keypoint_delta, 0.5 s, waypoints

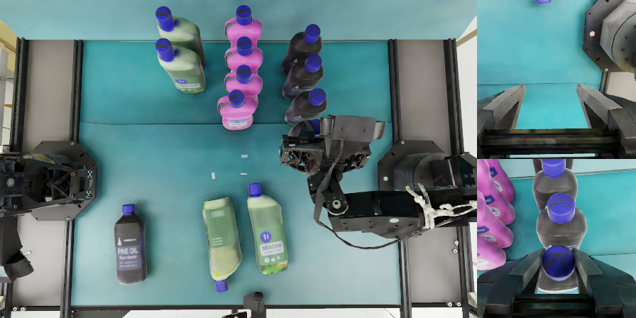R 157 516 112, 4 63 78, 100 0 -5, 27. L -291 459 -3, 0 100 0, -100 0 2, 55. Camera 701, 1 100 8, 100 -1 0

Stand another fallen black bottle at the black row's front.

R505509502523505495469505498 L500500500496500500505500500
